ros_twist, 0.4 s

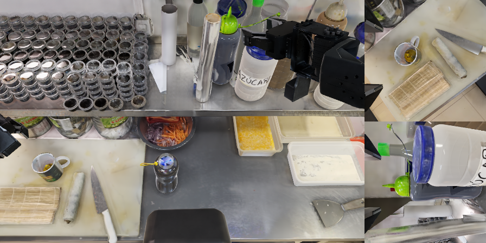R 560 -182 620, 83 45 -33, -47 88 0, 72. L 407 520 311, 5 0 -100, -77 64 -4, 78. Camera -3 4 1053, 56 0 -83, 0 -100 0

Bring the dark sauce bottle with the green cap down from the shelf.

right_twist: {linear: {x: 0.165, y: 0.092, z: -0.076}, angular: {x: 0.12, y: -0.23, z: -0.06}}
right_gripper: {position: 0.071}
left_twist: {linear: {x: 0.000, y: 0.000, z: 0.000}, angular: {x: 0.00, y: 0.00, z: 0.00}}
left_gripper: {position: 0.078}
